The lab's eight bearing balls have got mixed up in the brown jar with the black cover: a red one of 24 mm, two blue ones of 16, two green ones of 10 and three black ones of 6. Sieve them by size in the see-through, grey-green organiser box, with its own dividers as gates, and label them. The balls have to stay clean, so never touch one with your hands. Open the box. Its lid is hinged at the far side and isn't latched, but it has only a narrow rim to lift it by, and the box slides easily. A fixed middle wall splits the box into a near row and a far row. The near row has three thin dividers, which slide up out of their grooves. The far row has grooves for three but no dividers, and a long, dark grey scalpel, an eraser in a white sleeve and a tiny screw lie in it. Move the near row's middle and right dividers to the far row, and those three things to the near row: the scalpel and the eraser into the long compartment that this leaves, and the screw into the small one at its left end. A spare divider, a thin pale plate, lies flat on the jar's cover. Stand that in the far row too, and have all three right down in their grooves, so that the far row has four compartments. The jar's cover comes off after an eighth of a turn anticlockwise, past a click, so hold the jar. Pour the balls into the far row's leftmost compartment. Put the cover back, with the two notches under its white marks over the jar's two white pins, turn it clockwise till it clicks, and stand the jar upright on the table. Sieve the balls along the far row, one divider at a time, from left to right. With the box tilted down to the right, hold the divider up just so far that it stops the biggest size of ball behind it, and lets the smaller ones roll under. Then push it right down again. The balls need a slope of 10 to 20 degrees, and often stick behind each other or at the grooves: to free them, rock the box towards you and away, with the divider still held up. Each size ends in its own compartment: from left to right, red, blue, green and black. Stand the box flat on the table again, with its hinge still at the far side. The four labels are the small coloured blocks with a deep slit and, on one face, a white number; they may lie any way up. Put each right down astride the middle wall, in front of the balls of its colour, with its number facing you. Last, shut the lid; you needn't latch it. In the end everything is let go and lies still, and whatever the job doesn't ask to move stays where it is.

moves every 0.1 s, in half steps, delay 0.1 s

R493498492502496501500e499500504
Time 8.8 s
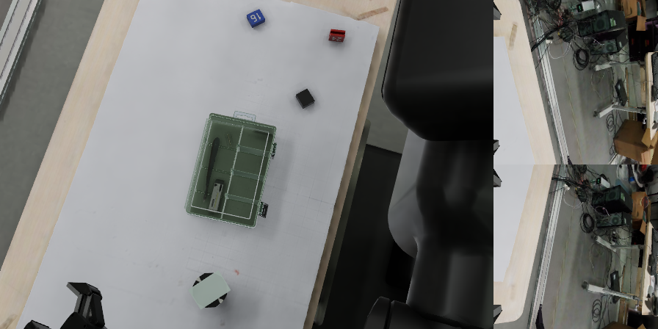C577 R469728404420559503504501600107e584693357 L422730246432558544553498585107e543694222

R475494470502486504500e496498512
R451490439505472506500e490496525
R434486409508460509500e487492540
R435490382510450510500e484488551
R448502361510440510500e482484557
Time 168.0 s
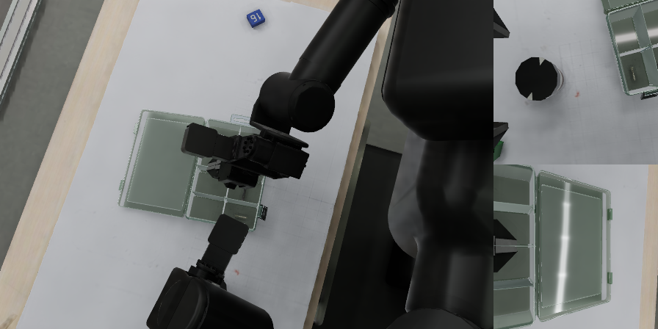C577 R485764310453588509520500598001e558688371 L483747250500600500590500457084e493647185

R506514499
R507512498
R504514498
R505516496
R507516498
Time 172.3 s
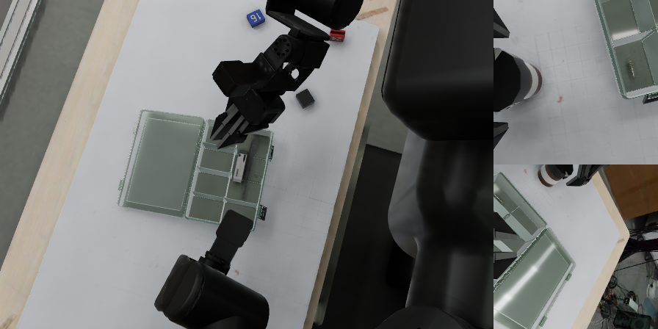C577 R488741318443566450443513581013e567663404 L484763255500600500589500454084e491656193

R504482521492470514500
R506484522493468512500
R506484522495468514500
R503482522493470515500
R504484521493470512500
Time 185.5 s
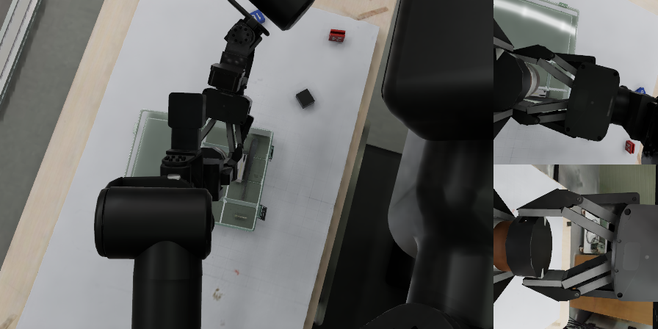C577 R484735304474538411404498527050e555669397 L485728304512591540599490493059e487663208

R509536525509502495490 L500494503
R509536525509502495490 L500492503
R509536525509502495490 L500494503
R509536525509502495490 L500494503
R509536525509502495490 L500494503
R509536525509502495490 L500494503
R509536525509502492490 L500494503
R509536525509504492490 L500492503
R509536525509504495490 L502502507
R507536523509502495490 L503508510
R510534523508502493490 L504512511
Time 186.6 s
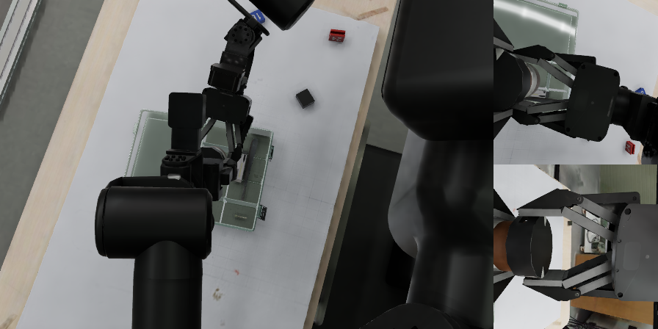C577 R484736304474539412404498527050e555669397 L485728304512591540599490492059e486663208

R511528519508502493490 L504506508
R511524516506502495490 L507508508e491492505
R509522515506500495490 L505510509e490492507
R507518510 L504510508
R505514506 L504512508500500500490
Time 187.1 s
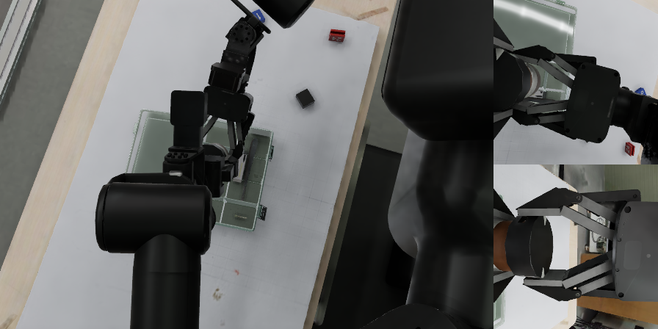C577 R485738306474542413404499528050e555668398 L485731306512591540599490492059e486663209

R505510506 L504508508
R505508504 L504504505
R505506504 L503502502
R504506501 L503502502
R504506501 L503502502
R504506501 L503502502
R506506502 L503502502
R504504501 L503502502
R504504501 L503500502
R504504501
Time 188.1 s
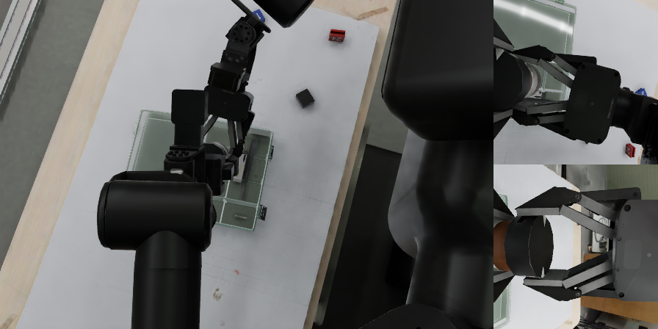C577 R485739307474543413404499528050e556668398 L485732307512591540599490493059e486663210

R504502501
R504502501
R504502501
R504502501
R504502501
R503502500
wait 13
R500502500499510504490
R499502502501518508490
R500500503503526510490
R499500504503530512490
R498498503503532515490
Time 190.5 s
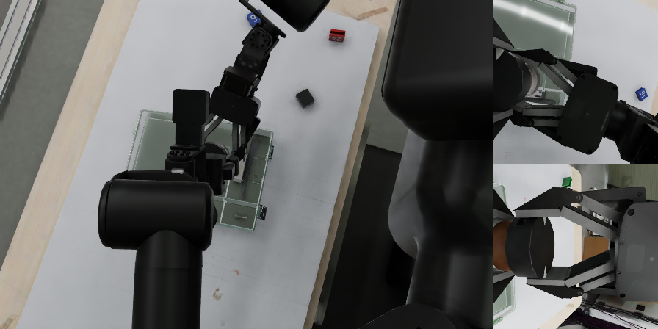C577 R485740307460543419409493542050e560669398 L486732307512591540599490492059e486664211

R497492500503532515490
R497488498501532516490
R495486496499534517490 L497502498
R495488496501534516490 L495504496
R495486496501534516490 L494504495
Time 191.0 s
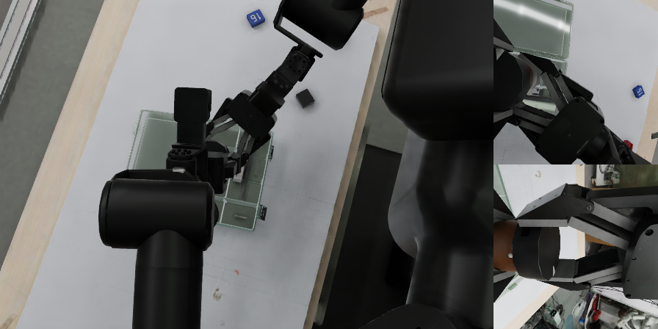C577 R484741309432539438428478566050e567672397 L486731308513590541599490492059e486664211

R496486495499530514490 L494506495
R496486495499526514490 L492506494
R495484494497522513490 L495504494
R493484492497518510490 L498502496
R493484492497510508490 L500502497
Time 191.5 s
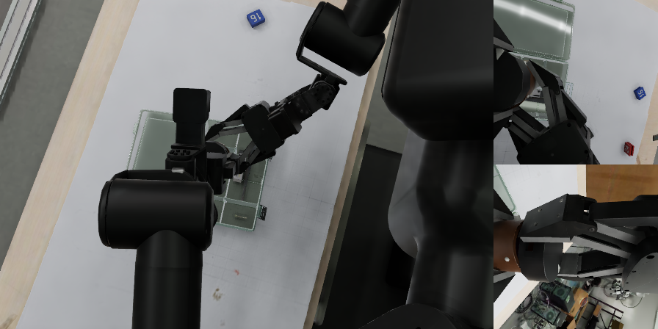C577 R484742310415533458449469580050e572677392 L486731307512591541599490492059e486664211

R493482492496504505490
R492482494495500504490
R492482494495500504490
R492482494495500504490
R491482495495502504490
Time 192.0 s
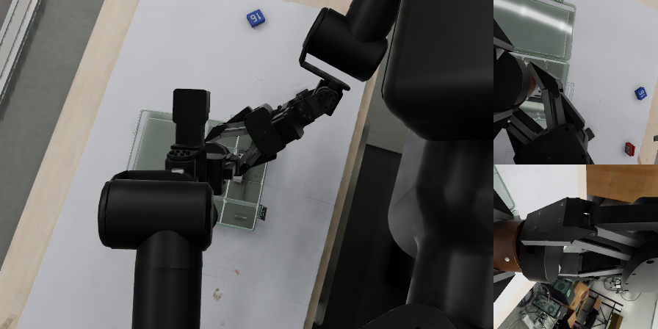C577 R485742309414532460451468581050e572678391 L486732307512591540599490492059e486664210

R492482494495502504490
R492482494495500504490
R492482494495500504490
R492482494495500504490
R491482495495500504490
R491482495495500504490
R491482495495502504490
R491482495496502505490
R491482495496502505490
R492482494
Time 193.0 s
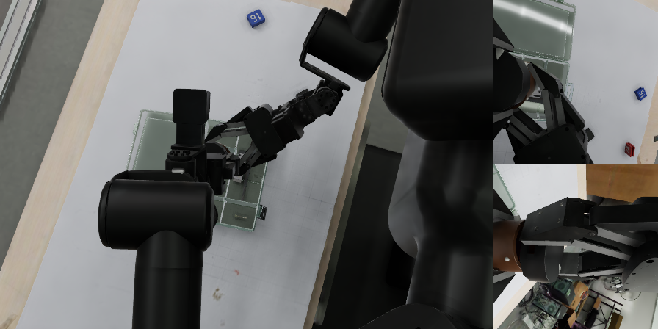C577 R485742309414532461451468581050e572678391 L486732307512591541599490492059e486663210

R492482494
R492482494 L498494496
R492482494495500504490 L498486493
R491482495 L497480490
R493488500 L496480492
R490492503 L493466477e486468479
R492492504 L489452461e485452463
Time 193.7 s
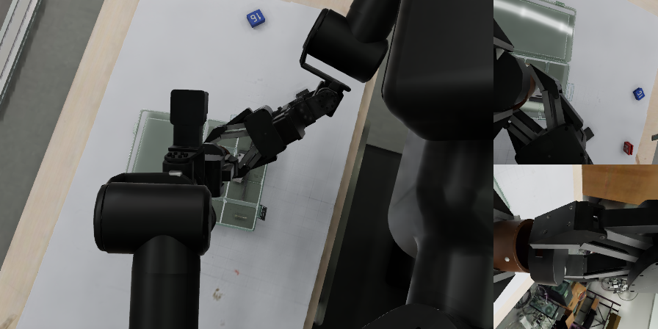C577 R485740308414531459451469581050e572678391 L485728305512590541599490493059e485661208

R492492504 L477468445
R491494505 L480490434
R491494505 L483502427
R491494505 L484500429
R491492505 L484500429
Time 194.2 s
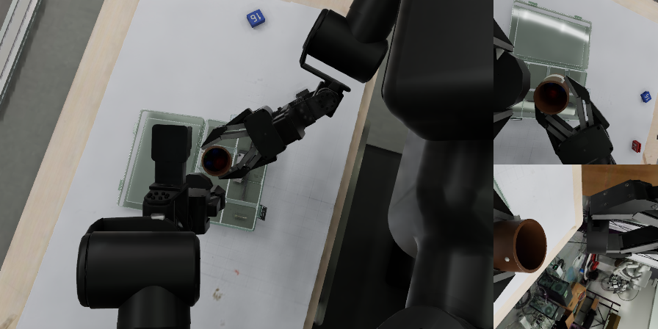C577 R485740308414530459451469581050e572678391 L480723290512590541599491493059e487651194

R491494505 L487500435
R495496504 L495500458
R495496504 L496500466
R495494504 L496500466
R495496504 L494502465
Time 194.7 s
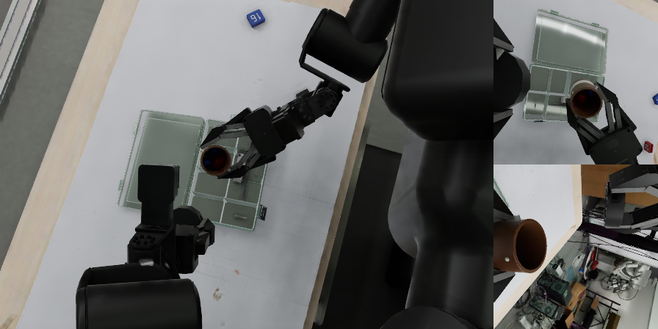C577 R484740308414530460451469582050e572678391 L476723278511591541599491492059e492644184

R495496504 L498500473
R495496504 L499500479
R495496504 L499500482
R495496504 L499500484
R495496504 L499500484
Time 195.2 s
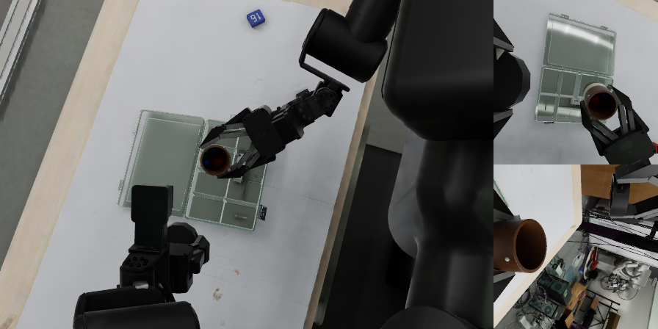C577 R484740308414530460451469582050e572678391 L475723272511591541599491492059e495641180

R498498503 L498500483
L498500483
L500500490
L502500497
hold
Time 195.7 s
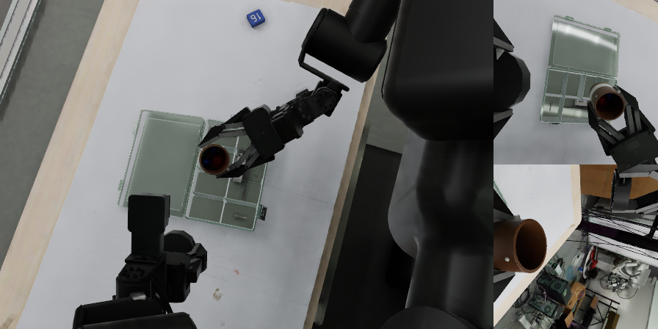C577 R484739308413530460452469582050e572678391 L474723270511591541599491492059e497640179

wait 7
R503506490493506487490
R507512480484512475490
R510510467481512473490
R512514469481510473490
R510512470481510473490
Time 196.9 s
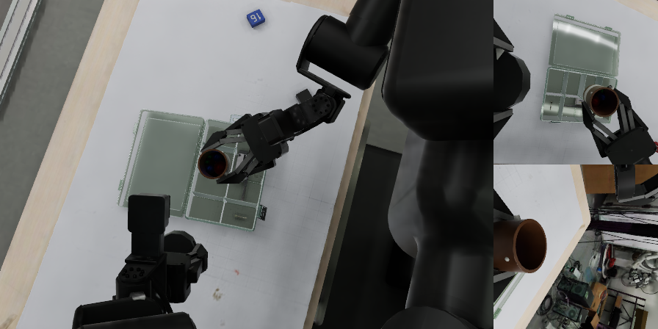C577 R485743306416540464455486588050e573679389 L474723270512591541599490493059e497640179

R510512470481512473490
R510510467481512473490
R512512469481512473490
R510510470481512473490
R510512470481512473490
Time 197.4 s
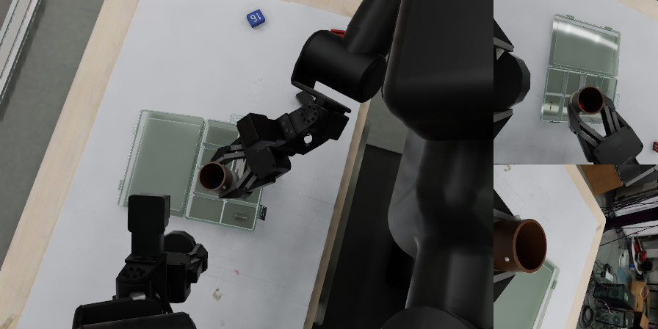C577 R487747300425556465466513593050e573682385 L474723270512591541599490493059e497640179

R509510472482512474490
R509512472481512473490
R510512470481512473490
R509514472482512474490
R510514470481512473490
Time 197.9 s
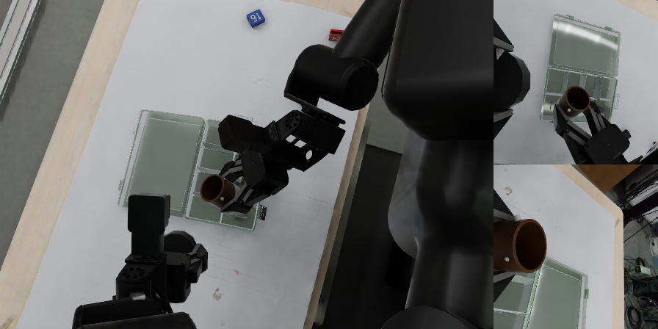C577 R490751293436567463483535592050e573685380 L474723270512591541599490493059e497640179

R511514473482512471490
R506508482489506484490
R505506484490504487490
R509508479486506482490
R506506479488508483490
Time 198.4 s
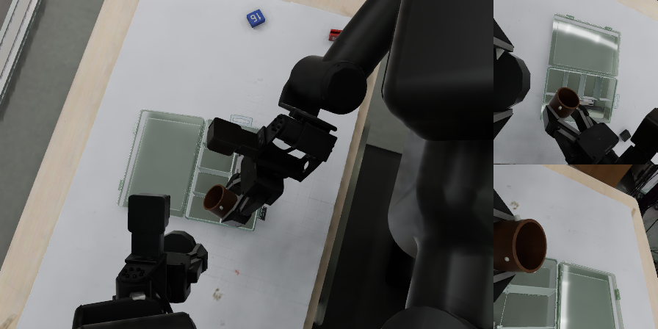C577 R492754289447574458499549587050e573688376 L474723270512591541599490493059e497640179

R504504488495504491490
R507506488495502491490
R507508485493504487490
R506506482491506485490
R508506483488506486490
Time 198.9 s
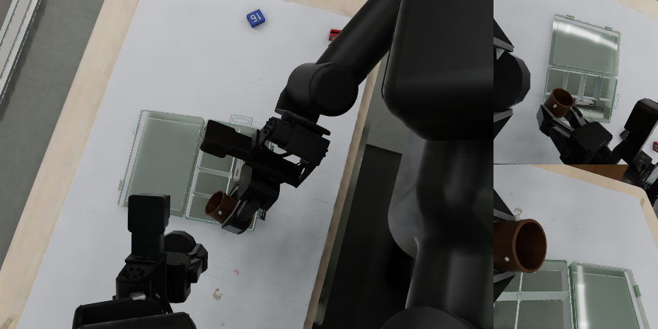C577 R492755286453577456510554584050e572689373 L474723270512591541599490493059e497640179

R507504488493502492490
R503500492
R503498492
R502498494
R502498494
R502498494
R502498494
R501498496
R502500497
R502500497
R502500497
R502500497
R502500497
R502500497
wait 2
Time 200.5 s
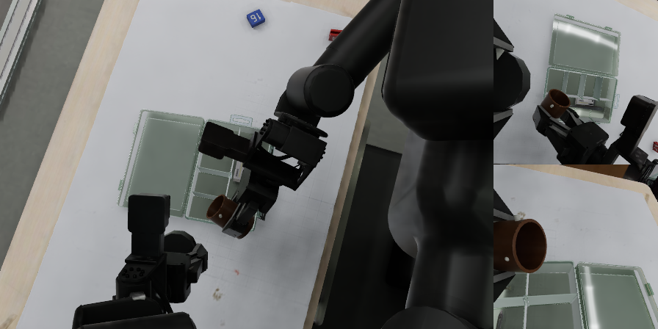C577 R493756284456577454514556582050e572689371 L474723270512591541599490493059e497640179

hold
R500502497493500490490
R500506497485500476490
R488504506485502476490
R484502508487502477490
R489504504485502476490
R487506507485502476490
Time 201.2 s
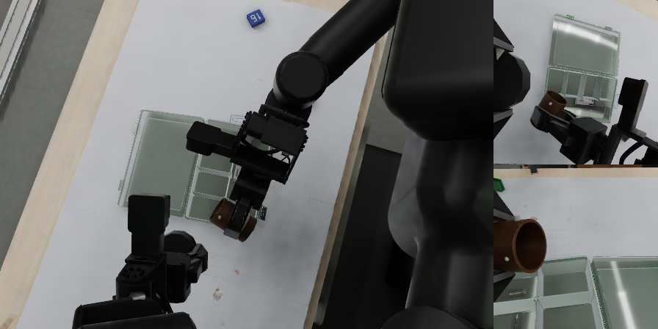C577 R494758283473578444526562574050e567689371 L474723270512591541599490493059e497640179

R488508509485500476490
R487506507485500476490
R487504507487502480490
R487502507491502485490
R490498507491500485490
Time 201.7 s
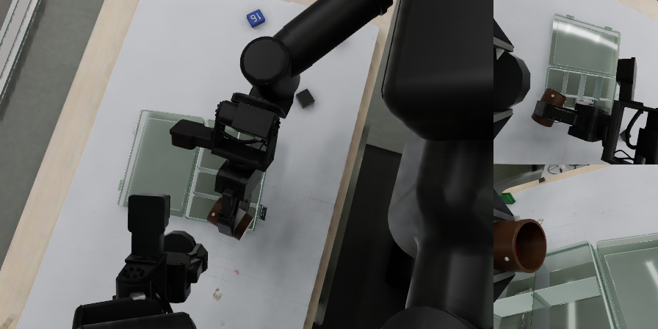C577 R494759284490574433540564565050e559688370 L474723270512591541599490493059e497640179

R488494506491500485490
R487492507494502485490
R488492506492502484490
R491492505491500485490
R488494509491500485490
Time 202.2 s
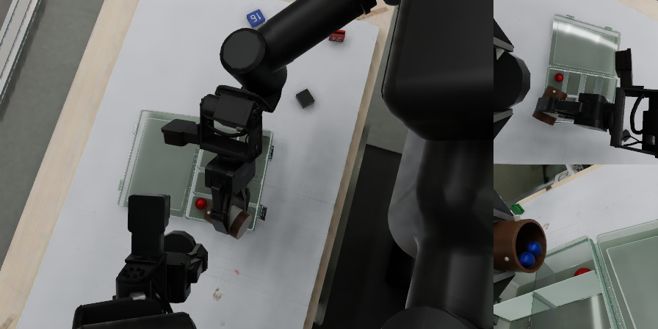C577 R493758284500568427550563559050e553687368 L474723270512591541599490493059e497640179

R488492509491500483490
R488494509491500483490
R487494507489500479490
R490494507488500476490
R485494509489500479490
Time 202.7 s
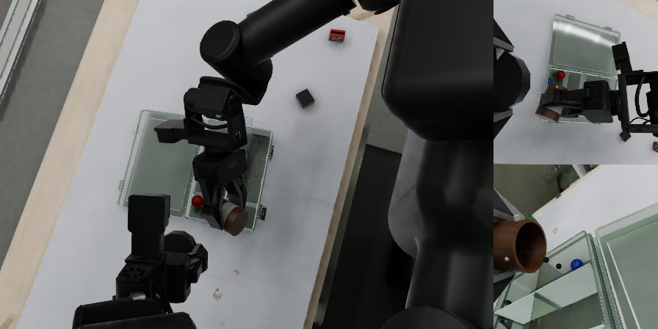C577 R491756285512558420561560552050e544685365 L474723270512591541599490493059e497640179

R488496509489500481490
R490498507496500489490e466484489
R494500505
R499502504
R498502506
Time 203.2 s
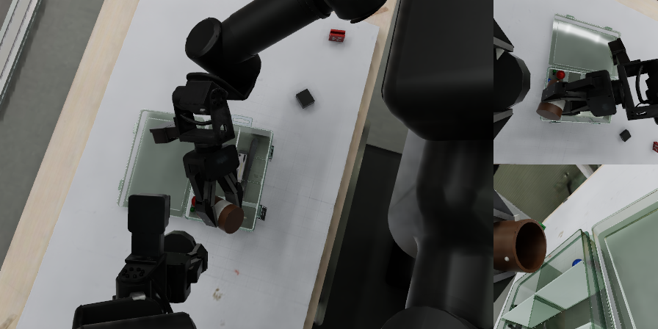C577 R490755285518552416567556549050e536682360 L474723270512591541599490493059e497640179

R498500503
R498500503
R498500503
R498500503
R498500503
R498500503
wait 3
R503502500509500515490
R505504496518500529490
R513498490516500532490
R515496487516500532490
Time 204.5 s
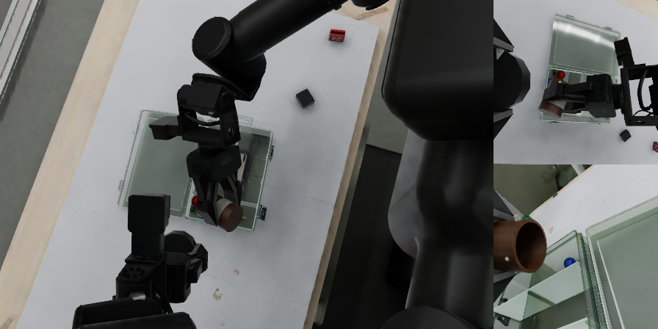C577 R490756286510562422559559555050e543684366 L474723270512591541599490493059e497640179

R515498491517500531490
R514498488516500532490
R512498491516500532490
R515496491517500531490
R512496491518500529490
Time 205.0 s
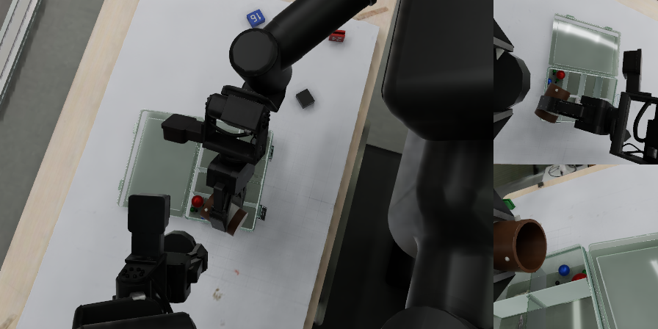C577 R491757285488575434540564566050e557687373 L474723270512591541599490493059e497640179

R513496490518498529490
R512496491517498531490
R513496493517500531490
R512494494517498531490
R512494494518496529490
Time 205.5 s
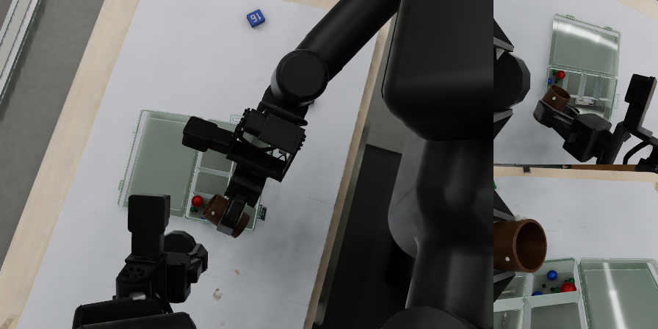C577 R492756285465578448521560577050e566688374 L474723270512591540599490493059e497640179

R506490505516490528490
R506488512515484527490
R495484524515480527490
R492482524515478524490
R489482527516476525490
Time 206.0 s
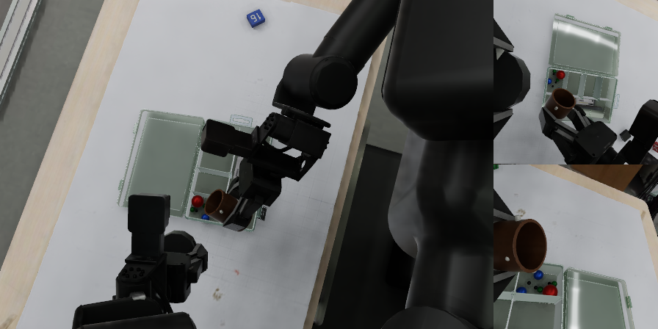C577 R492753288451574454495550586050e568686378 L474723270512591541599490493059e497640179

R492480524516476525490
R490480525516476525490
R490480525513476525490
R492482527515478524490
R492484527516478525490
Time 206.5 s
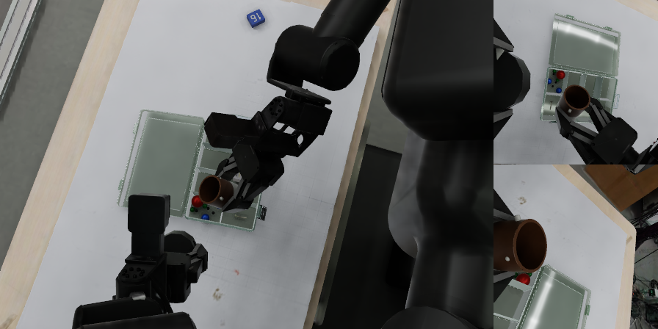C577 R489748295445569453466533588050e566680387 L474723270512591541599490493059e497640179

R492482524515476527490
R490482525516476525490
R490480525516476525490
R489480527515478524490
R492482527515478524490
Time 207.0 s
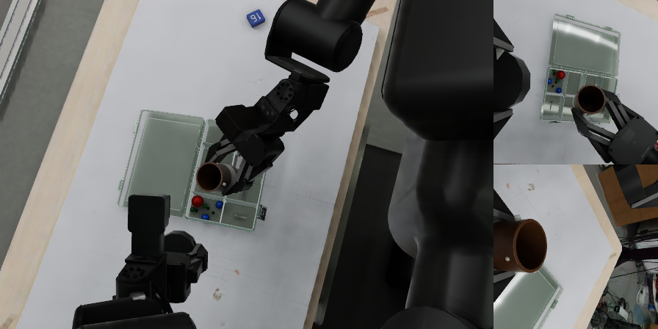C577 R487744301440562450442509581050e564674394 L474723270512591540599490493059e497640179

R490480525515476527490
R490482525515476527490
R489482527516478525490
R495490516507488513490
R496494505
